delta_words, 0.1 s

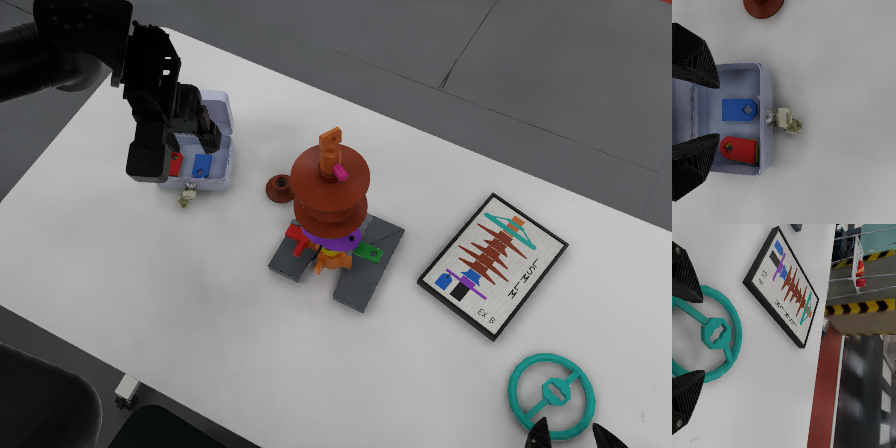R 309 884 157, 11 50 86, 99 1 -13, 63. L -233 874 586, 1 98 18, -100 0 7, 44. Camera 954, 0 89 46, 100 0 0

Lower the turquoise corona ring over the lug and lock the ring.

R right 1 down 9 away 8 tipnear 1 close 4 L open 1
